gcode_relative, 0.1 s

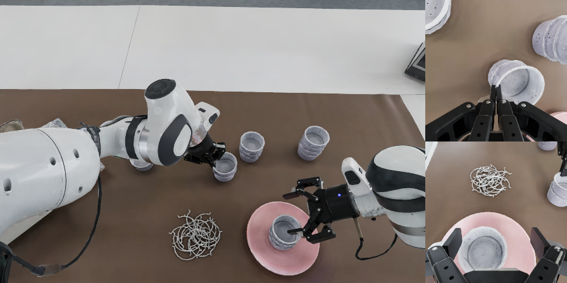R 384 -180 128, 1 76 -65, 100 -4 -3, 88. L 567 2 63, 1 -33 -94, 4 -94 33, 3. Camera 151 16 792, 56 -2 -83, 0 -100 2

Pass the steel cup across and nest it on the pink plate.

T1 G91 G1 X6.2 Y9.4 Z5.6 A-0.2 B0.0 C0.1 S88.4
T2 G91 G1 X-0.3 Y0.0 Z4.0 A0.0 B0.0 C0.0 S0.0
